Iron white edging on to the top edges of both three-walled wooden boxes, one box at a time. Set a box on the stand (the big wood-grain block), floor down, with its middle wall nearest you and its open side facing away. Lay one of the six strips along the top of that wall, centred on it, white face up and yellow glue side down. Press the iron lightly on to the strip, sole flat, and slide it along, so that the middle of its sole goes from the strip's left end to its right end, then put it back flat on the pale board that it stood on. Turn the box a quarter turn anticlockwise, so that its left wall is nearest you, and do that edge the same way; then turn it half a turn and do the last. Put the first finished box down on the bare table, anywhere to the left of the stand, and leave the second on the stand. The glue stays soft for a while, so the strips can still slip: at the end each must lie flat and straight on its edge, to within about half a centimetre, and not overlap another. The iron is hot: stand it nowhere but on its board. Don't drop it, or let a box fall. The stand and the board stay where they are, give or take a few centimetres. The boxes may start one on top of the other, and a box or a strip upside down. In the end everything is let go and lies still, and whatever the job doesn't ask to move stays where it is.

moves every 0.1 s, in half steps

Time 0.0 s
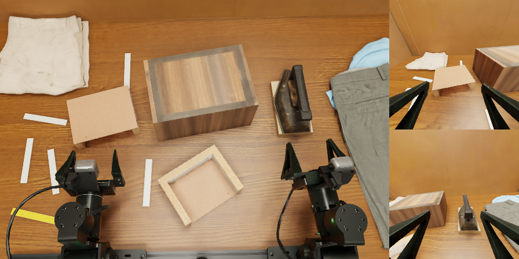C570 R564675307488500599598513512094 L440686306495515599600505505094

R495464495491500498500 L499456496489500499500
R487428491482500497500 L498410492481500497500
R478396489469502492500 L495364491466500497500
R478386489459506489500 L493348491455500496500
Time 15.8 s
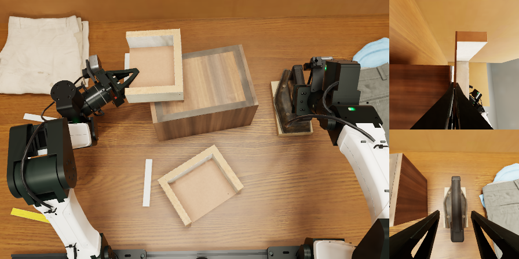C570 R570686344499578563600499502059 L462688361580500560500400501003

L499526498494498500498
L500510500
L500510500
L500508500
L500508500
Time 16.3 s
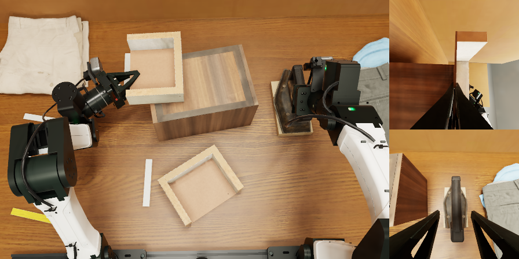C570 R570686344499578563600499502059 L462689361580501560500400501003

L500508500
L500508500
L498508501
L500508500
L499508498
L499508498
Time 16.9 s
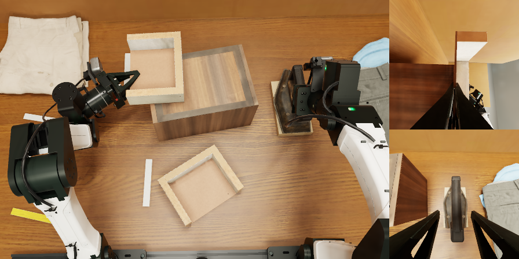C570 R570686344499578563600499502059 L463689361580501561500400501003

L498506501
L500506500
L499506498
L498506499
L500506500
L500506500
L500506500
L500504500496500499540
L500502500498500499540
L500492500502502499531
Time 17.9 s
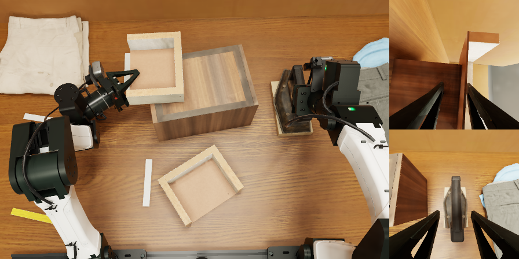C570 R570686344499578563600499502059 L463693360579503561499400507044

L499476502509502502509
L477456486513502503500
L455440467518502503500
L439416455519498509500
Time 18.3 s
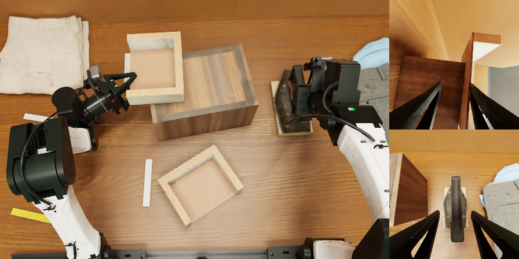C570 R570686344499578563600499502059 L459694358578504562497401510050

L431388453525496516500
L454324478541492534500
L473280501551488548500
L485252514563482561500
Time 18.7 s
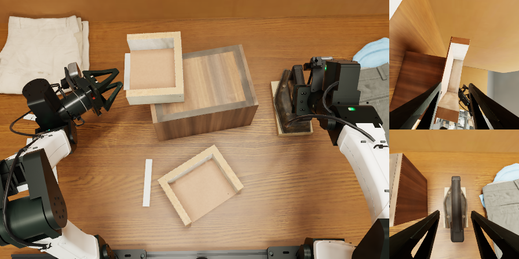C570 R570686344499578563600499502059 L452677354574513566505401514050

L485244521571476567500
L498272515562474572500
L508294514553474577500
L529354521539482587500
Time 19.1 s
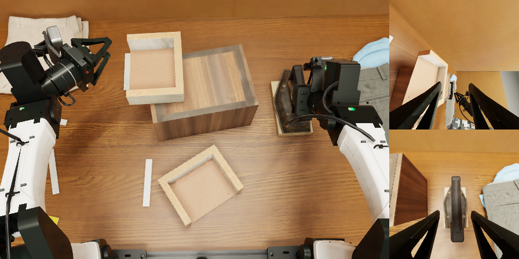C570 R570686344499578563600499502059 L453651357562526574533406505050

L541406528530488591500
L557458526522496593500
L560488527514498594500
L563508526507500592500
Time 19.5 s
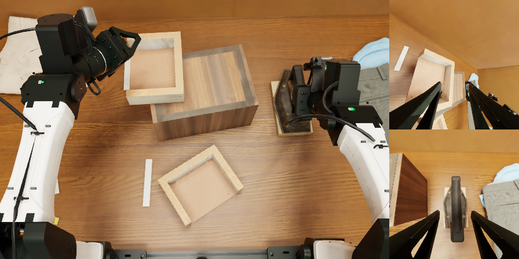C570 R570686344499578563600499502059 L468653358548554569570429507050

L561506526506502590500
L560504529508502587500
L558502529505502586500
L554500529504502580500
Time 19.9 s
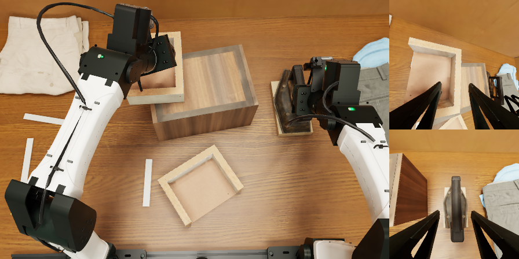C570 R570686344499578563600499502059 L483665358524578558594467507050

L550496530506502573500
L527500523506500557500
L511506516504500545500
L494484514510498526500
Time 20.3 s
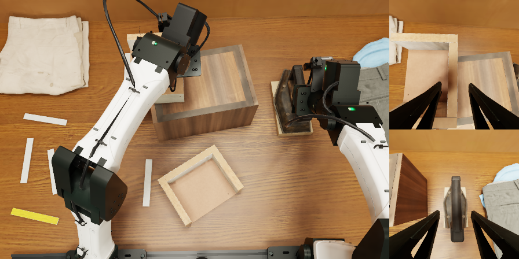C570 R570686344499578563600499502059 L490676359499587550600498505050

L490462517514500513500
L494444516518502503500
L499444513516502500500
L501446512516502498500
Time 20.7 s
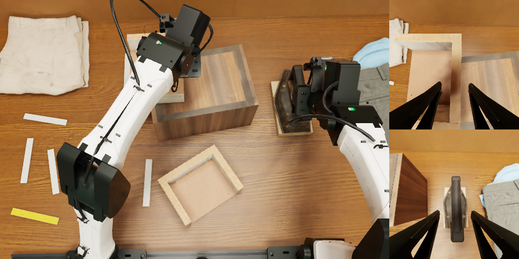C570 R570686344499578563600499502059 L489676359495586550600503506050

L503448512516502498500
L502454508512504497500
L502462506510502497500
L502470501507502496500
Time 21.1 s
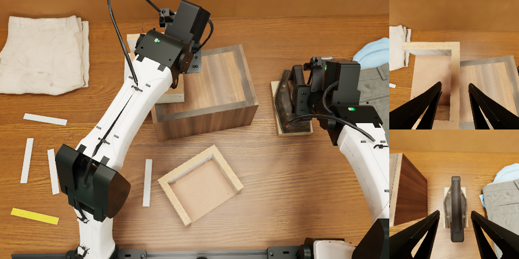C570 R570686344499578563600499502059 L489672361496584554600502505050

L499480498
L499484498
L499490498
hold
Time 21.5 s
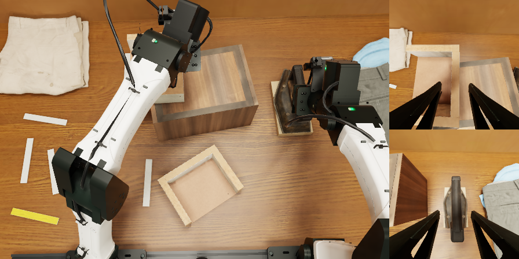C570 R570686344499578563600499502059 L489670361496583555600501505050

hold
hold
L501520504501498498500
L500540508505498495500
L495574504498498499500
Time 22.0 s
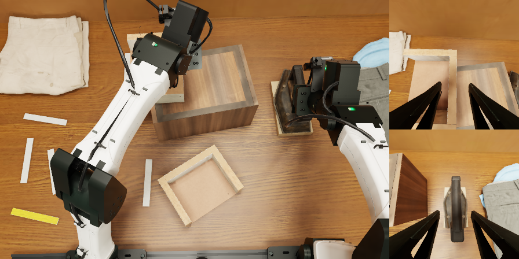C570 R570686344499578563600499502059 L490671363499580560600498505050

L494602500488498503500
L495582495487498504500
L496558493487498504500
L496544495488498503500
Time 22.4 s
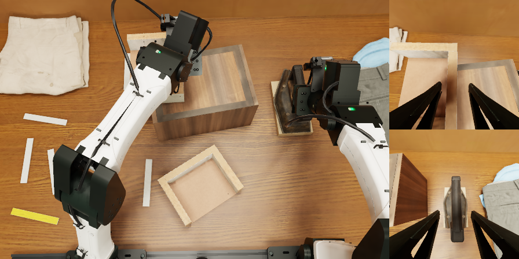C570 R570686344499578563600499502059 L490677363498580559600499505050

L497544497490498503500
L497542497490498503500
L496544495488498503500
L497540497490498503500
L497536497490498503500
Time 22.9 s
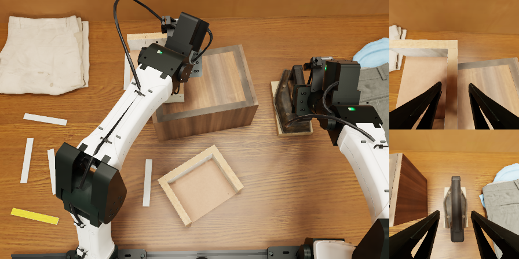C570 R570686344499578563600499502059 L490680363498582558600500505050

L497526497494498502500
L498510499
hold
hold
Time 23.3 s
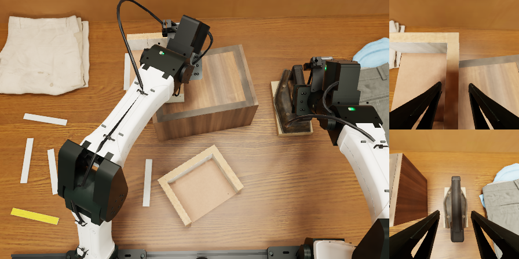C570 R570686344499578563600499502059 L490682362497583556600500505050

hold
L500498500500500500460
L500498500500500500460
L501498502500500500473
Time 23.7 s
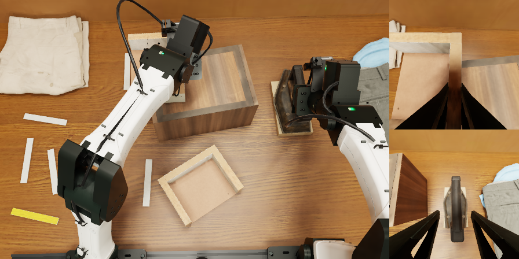C570 R570686344499578563600499502059 L490682362496583556600501506018

L502498501499502498484
L502498501499502498484
L502498501499502498484
L504454507505502496490
L508410514511500495490
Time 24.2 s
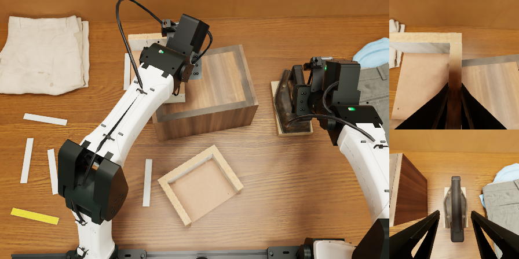C570 R570686344499578563600499502059 L490682362497585553600501505018

L511382509515508494490
L510360507523514494490
L512396482518536497490
L514432461513556503490
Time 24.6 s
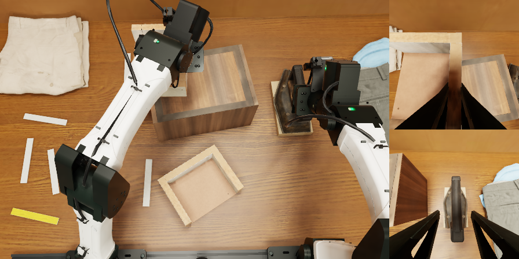C570 R570686344499578563600499502059 L493673361505585553600497496018

L518440447514572504490
L524432444516580504490
L529424448519586501490
L533422449520588498490
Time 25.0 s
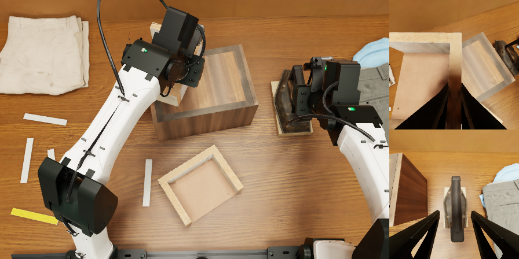C570 R570686344499578563600499502059 L496672353523586546592497460018

L537410454524590497490
L539400456528590496490
L547414460527592494490
L555426466529592492490
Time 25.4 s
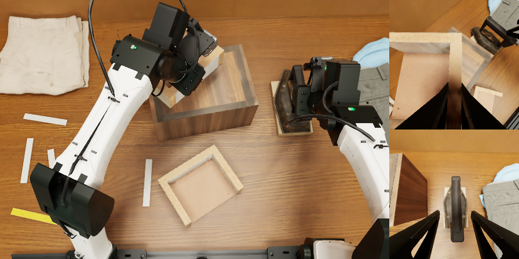C570 R570686344499578563600499502059 L501667345541585533568496427018

L560454462525592493490
L564478463521592494490
L565494465519588495490
L566494467520586490490
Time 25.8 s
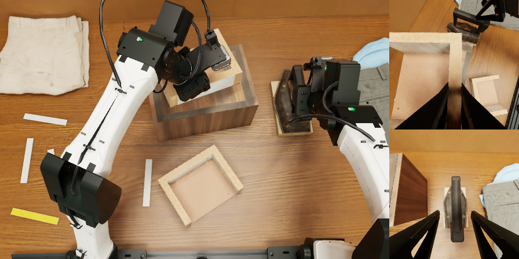C570 R570686344499578563600499502059 L507671340550586514534495406018

L551504467520566488490
L538518466517548487490
L525520472516530489490
L514510475512520490490
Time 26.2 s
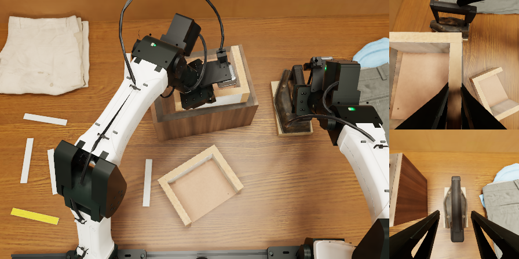C570 R570686344499578563600499502059 L511681338553585505515497401018

L516498483510514491490
L514514482502512493490
L514510482501510496490
L511506480499508496490
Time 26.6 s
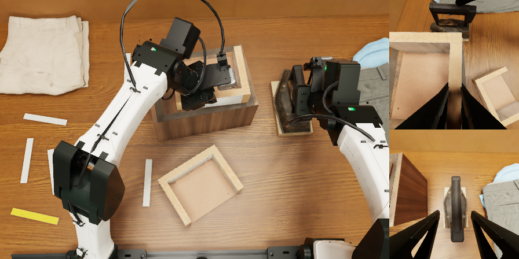C570 R570686344499578563600499502059 L511682338555583507512500401018

L511504480499508496490
L511504480497508497490
L511504480497508497490
L511504480497508497490
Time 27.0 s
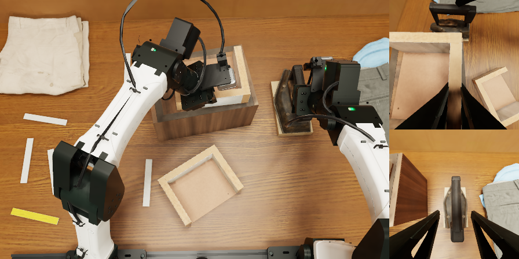C570 R570686344499578563600499502059 L511682338555583507512500401018

L511504480497506497490
L510504483497506497490
L510504483495504497490
L510504485495504497490
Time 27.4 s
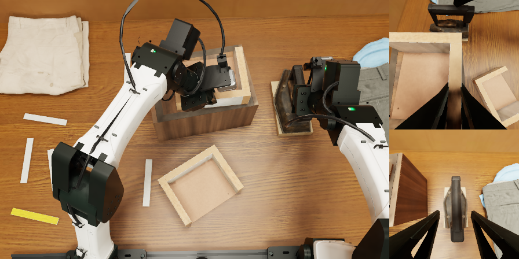C570 R570686344499578563600499502059 L511682337555583507511501401018

L510504485495504497490
L506502490495504497538
L503500495495504497538
L501500498498502499526
L501498504
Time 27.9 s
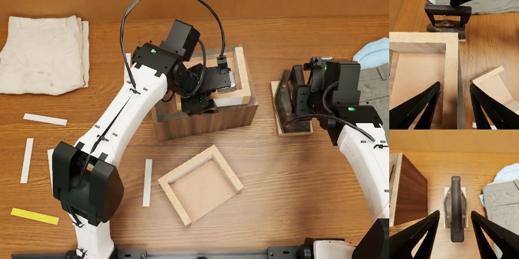C570 R570686344499578563600499502059 L512683336556583504509498400054

L501454512505500496500
L502412520511500495500
L486382525515498494500
L468378519515496494500
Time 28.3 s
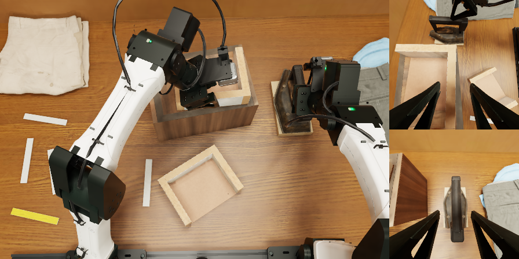C570 R570686344499578563600499502059 L511671335556582504509498400054

L429420528510474497500
L398456545508452498500
L379472557506432498496
L374468560506422500500
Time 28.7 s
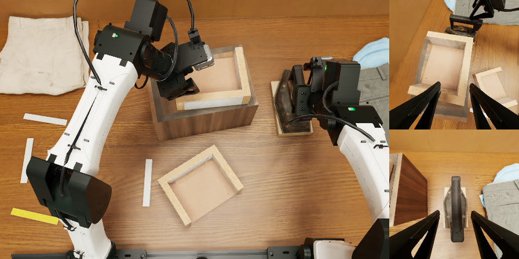C570 R570686344499578563600499502059 L497667343556581518530501405052

L374466562504416501500
L372472563502414499500
L369476566500410500500
L367476566502410499500
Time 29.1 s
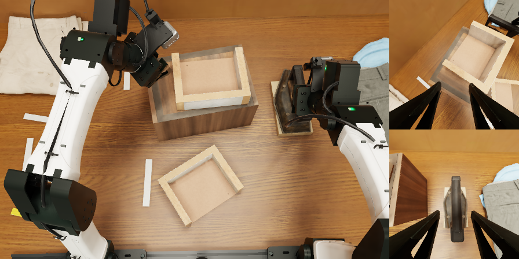C570 R570686344499578563600499502059 L479665354545580540565501424051

L366502571499408502493
L367528575495408504493
L379564573493414504495
L391602572488420503500
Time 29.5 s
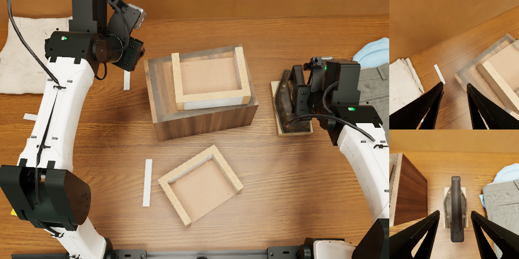C570 R570686344499578563600499502059 L462670366526580554590501456043

L412636558484432502500
L427642550485440504500
L436640545487446504500
L440636546489450505500
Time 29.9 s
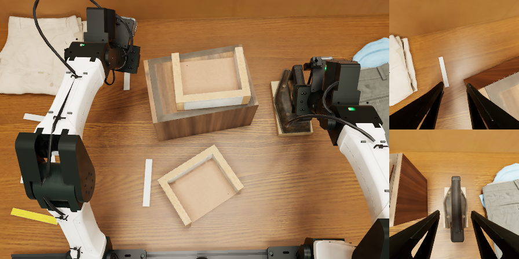C570 R570686344499578563600499502059 L455694375513584553598498479043

L439622548493454504494
L442604552495456505494
L447582534495462505500
L456564521495468505500
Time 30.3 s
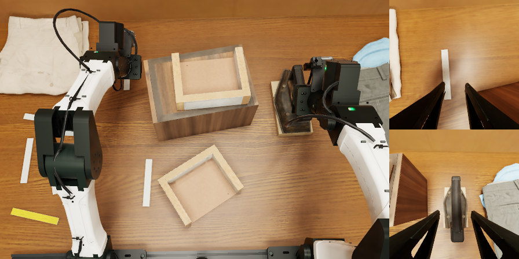C570 R570686344499578563600499502059 L451715379505588548600498495038

L462522519502476506500
L467500516504482505500
L469490517506486507500
L471490516506488507500
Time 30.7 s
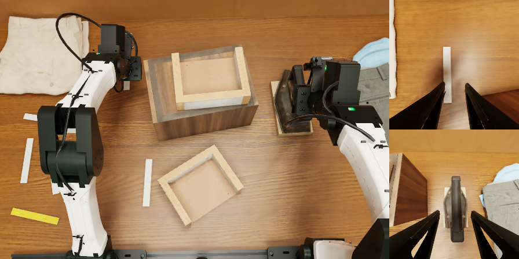C570 R570686344499578563600499502059 L450717379503588547600498498038

L471490516506488507500
L471490514504488505500
L477490513504490505500
L485490513503494503500
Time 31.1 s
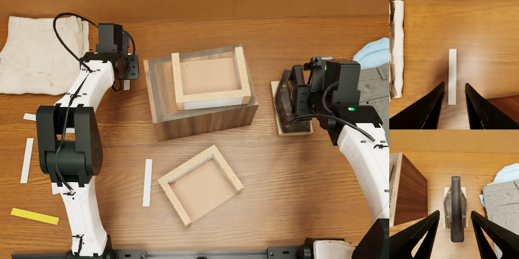C570 R570686344499578563600499502059 L447717380499587548600500503038

L494492508
L499496504
hold
hold
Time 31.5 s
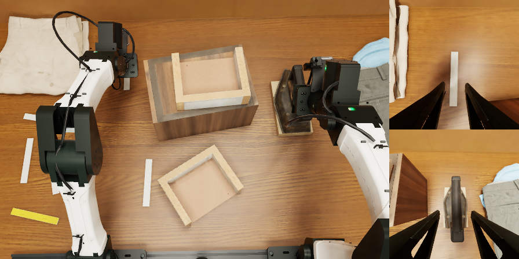C570 R570686344499578563600499502059 L447716381498587549600500504038

hold
hold
hold
L497512519504500499500
L495526541508498500500
